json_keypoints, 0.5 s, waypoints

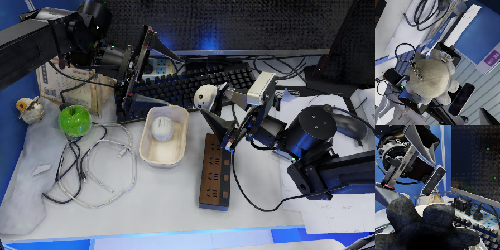R 315 -80 206, 59 80 13, 81 -59 -7, 75. L 348 8 234, -16 -92 -37, 50 -40 77, 87. Camera -39 4 602, 60 -4 -80, -7 -100 0
{"right": {"points": [243.8, -175.9, 190.9, 276.4, -52.5, 209.7, 353.0, -108.2, 203.2]}, "left": {"points": [367.3, 118.3, 278.6, 375.0, -12.8, 275.7, 321.6, 29.6, 193.1]}}

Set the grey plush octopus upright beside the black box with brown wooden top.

{"right": {"points": [244.3, -176.5, 195.1, 292.6, -65.0, 214.5, 337.0, -97.2, 211.7]}, "left": {"points": [365.6, 117.5, 281.7, 371.1, -13.8, 281.0, 316.9, 28.1, 198.6]}}
